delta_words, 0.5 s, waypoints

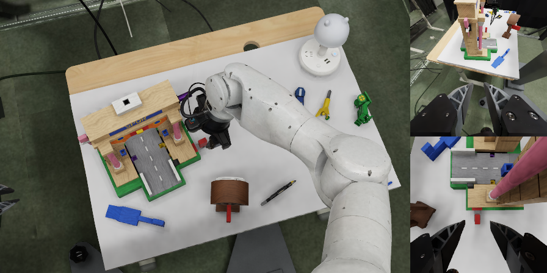R 3 1127 384, -24 96 -11, -45 -1 89, 49. L -431 1009 199, 54 78 30, 48 0 -87, 21. Camera 1230, 0 95 32, 100 0 0

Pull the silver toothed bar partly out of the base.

R left 4 down 19 near 3 tipaway 0 close 23 L left 1 up 1 away 1 tipaway 0 open 1
